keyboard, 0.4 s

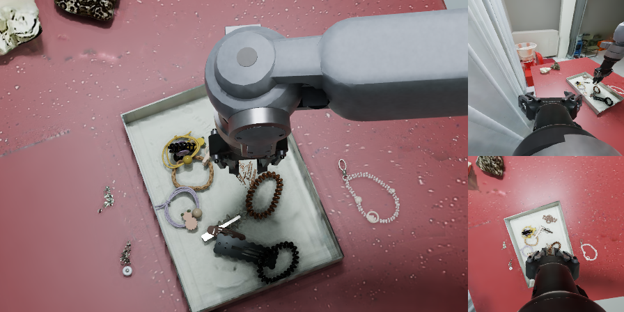R 18 957 292, 1 100 0, 100 -1 7, 24. L -315 807 113, 0 59 81, 100 2 -1, 102. Camera 1021, 0 95 31, 100 0 0

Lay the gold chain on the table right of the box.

R> d43 r1 w37 q2 x6
